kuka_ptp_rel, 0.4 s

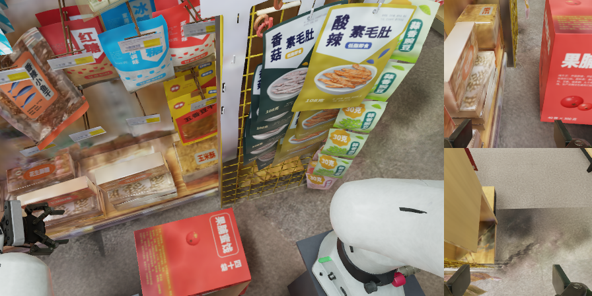R joints -21 -29 -30 -136 8 128 -53, 352 -654 853, 47 0 -88, -1 -100 -1, 88. L joints 75 74 -30 -117 1 143 144, 358 377 268, 1 -80 -60, -100 -1 -1, 87. Camera -70 26 1367, 44 -14 -89, -30 -95 0

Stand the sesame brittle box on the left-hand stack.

L: PTP_REL {A1 0.10, A2 -0.01, A3 -0.05, A4 0.03, A5 0.13, A6 -0.09, A7 -0.08}
L: GRIP(87.6)
